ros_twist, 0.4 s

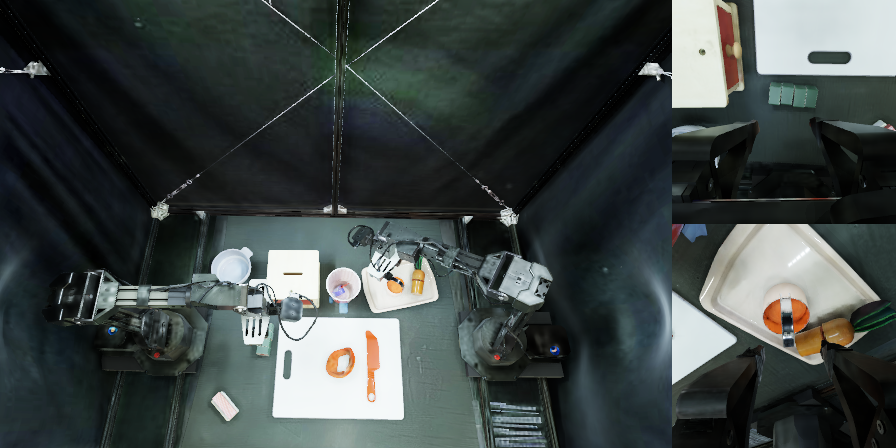R 185 -171 119, -10 -17 -98, 81 -59 2, 43. L 19 179 204, 1 -9 -100, -100 -1 -1, 43. Camera -207 5 1233, 44 -1 -90, 1 -100 1

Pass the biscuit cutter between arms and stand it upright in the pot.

right_twist: {linear: {x: -0.008, y: -0.006, z: -0.055}, angular: {x: 0.00, y: 0.02, z: 0.03}}
right_gripper: {position: 0.044}
left_twist: {linear: {x: 0.010, y: -0.133, z: 0.061}, angular: {x: 0.05, y: 0.17, z: 0.84}}
left_gripper: {position: 0.044}
